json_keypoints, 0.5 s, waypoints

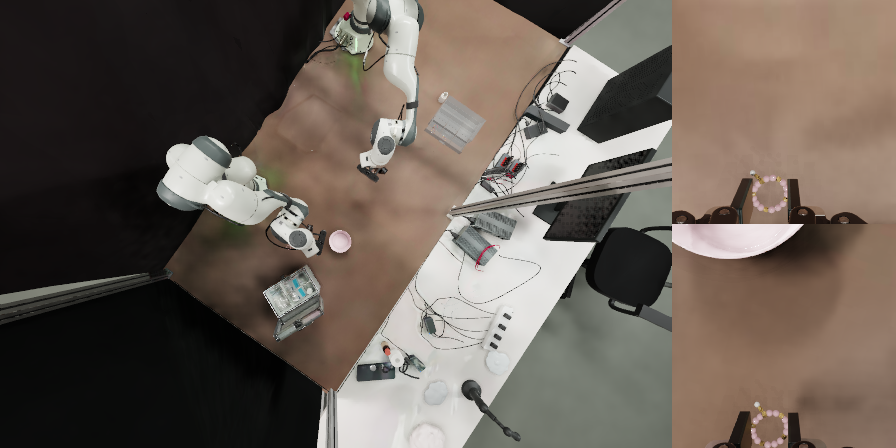R 397 -559 61, 1 0 -100, 33 -94 0, 25. L 473 -57 55, 1 0 -100, -100 5 -1, 25. Camera 500 -452 1294, -2 3 -100, 82 57 0
{"right": {"points": [395.8, -559.3, 180.6, 389.7, -537.9, 60.5, 404.6, -580.8, 60.6]}, "left": {"points": [472.3, -57.2, 174.6, 450.6, -55.7, 54.5, 495.7, -58.0, 54.8]}}

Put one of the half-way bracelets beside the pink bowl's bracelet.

{"right": {"points": [394.8, -558.7, 184.0, 392.4, -549.1, 64.0, 399.0, -568.0, 64.0]}, "left": {"points": [472.3, -55.8, 179.6, 462.7, -55.3, 59.6, 482.7, -56.4, 59.6]}}
